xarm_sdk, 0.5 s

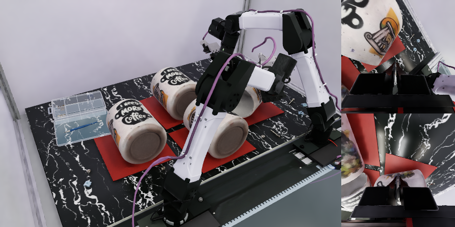R 409 -199 104, 14 14 -98, 20 -97 -11, 0. L 179 -224 129, 55 -62 -55, -58 -77 28, 0. Camera -424 576 752, 69 -41 -60, -52 -85 0
right.set_servo_cartesian([408.8, -199.4, 104.4, -173.7, -9.3, 10.4])
right.set_gripper_position(0)
left.set_servo_cartesian([179.1, -223.8, 129.1, 153.3, -51.7, -15.6])
left.set_gripper_position(0)

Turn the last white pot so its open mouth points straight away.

right.set_servo_cartesian([403.2, -198.9, 97.5, -175.0, -6.1, 13.6])
left.set_servo_cartesian([185.4, -220.1, 97.0, 160.3, -54.0, -18.9])
